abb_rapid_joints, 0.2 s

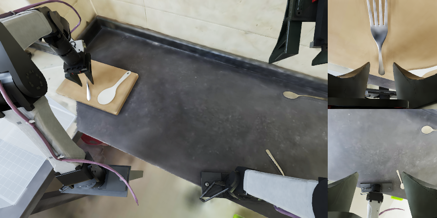R joints -12 85 110 -88 -5 -9, 270 -274 299, 45 0 -89, -2 -100 -1, 87. L joints 18 125 101 -67 0 3, 361 347 40, -1 0 -100, 26 -96 0, 45. Camera 35 -19 548, 39 6 -92, 6 -100 -4
T_ROB_R: MoveAbsJ [-11.5,85.5,110.2,-88.3,-5.0,-8.8], vmax, fine, tool0;
T_ROB_R: g_MoveTo 87.0;
T_ROB_L: MoveAbsJ [17.8,124.8,100.7,-66.7,0.1,2.5], vmax, fine, tool0;
T_ROB_L: g_MoveTo 45.3;

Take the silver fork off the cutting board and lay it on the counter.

T_ROB_L: MoveAbsJ [17.8,125.2,99.5,-65.4,0.1,2.5], vmax, fine, tool0;
T_ROB_L: g_MoveTo 45.1;
